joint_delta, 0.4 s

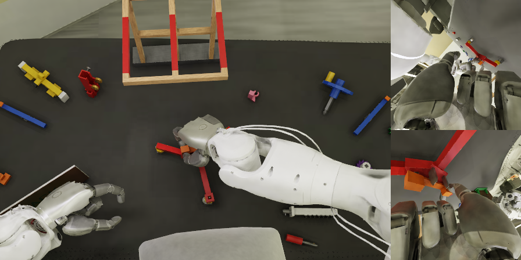R joints 83 -24 -17 91 -83 5 -25, 436 70 72, -7 27 -96, -97 -25 0, 13, tips -45 -80 193, -43 -99 194, -28 -73 100, -8 -77 94, 10 -85 84. L joints 86 -93 -35 117 -73 -15 27, 280 208 130, -8 -80 -60, 100 -6 -5, 29, tips -50 73 194, -48 111 192, -28 77 99, -7 79 94, 11 85 83. Camera 170 35 1015, 32 1 -95, 2 -100 0

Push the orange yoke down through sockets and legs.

R494504496492495494503487t500501500i500500500m500500500 L500500500500500500500503t500501500i500499500
